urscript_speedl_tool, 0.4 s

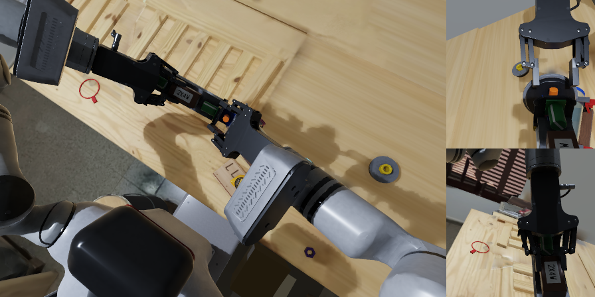R -40 375 129, -61 45 65, 52 -40 76, 42. L -131 383 192, 72 69 -11, -51 41 -76, 30. Camera 763, -10 97 20, 99 10 0

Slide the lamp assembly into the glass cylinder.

speedl(in_tool([0.031, -0.001, 0.080, -0.01, 0.02, 0.02]), a=5) # right
rq_move(86) # right
speedl(in_tool([0.000, 0.000, 0.000, 0.00, 0.00, 0.00]), a=5) # left
rq_move(255) # left
